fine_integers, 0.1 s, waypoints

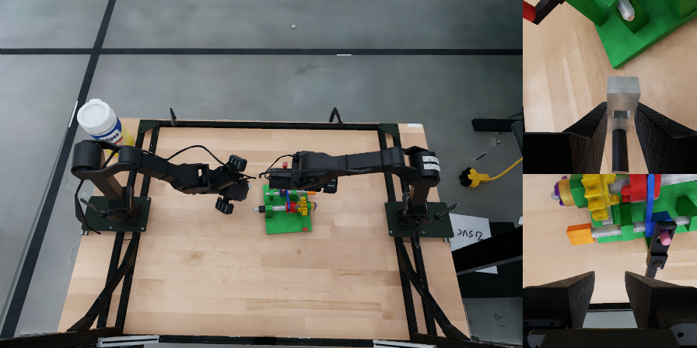R 86 -108 122, 38 -4 -92, 9 100 -1, 31. L 98 80 59, 31 -59 -75, -79 28 -55, 20. Camera -290 17 1021, 41 1 -91, 1 -100 0
8609,-10811,12152,1145,27451,-379,3121,9753,8033,5935,14939,-24809,11019,1998

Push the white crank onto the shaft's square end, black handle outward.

8584,-10767,12085,1219,27492,-321,3156,7780,7814,6316,15534,-22349,11004,668
